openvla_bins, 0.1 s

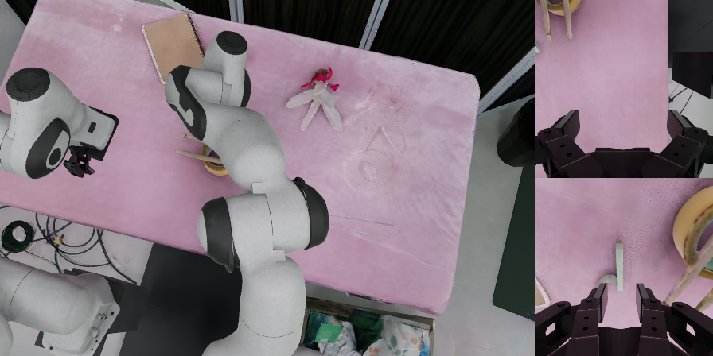R -183 -195 1354, -33 30 90, 14 95 -27, 29. L -382 -58 1111, 1 29 96, -30 91 -27, 85. Camera 1355, 0 -27 -96

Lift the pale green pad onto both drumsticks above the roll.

129 128 128 128 128 128 87 128 128 128 128 128 128 255
